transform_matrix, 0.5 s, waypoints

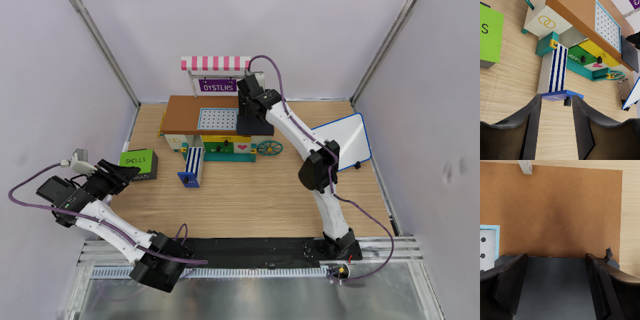R 507 -37 195, 75 -2 -66, 0 -100 3, 69. L 212 374 246, 92 -22 -34, 7 -74 67, 34. Camera -116 13 863, 51 2 -86, -1 -100 -2
right matrix: 0.659 -0.001 0.752 0.507 0.022 -1.000 -0.021 -0.037 0.752 0.030 -0.658 0.195; gripper: 0.069
left matrix: 0.394 0.071 0.917 0.212 0.636 -0.741 -0.216 0.374 0.664 0.667 -0.337 0.246; gripper: 0.034

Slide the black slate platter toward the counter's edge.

right matrix: 0.638 -0.027 0.769 0.518 -0.009 -1.000 -0.027 -0.039 0.770 0.010 -0.638 0.188; gripper: 0.070
left matrix: 0.394 0.071 0.917 0.212 0.635 -0.741 -0.216 0.374 0.664 0.667 -0.337 0.246
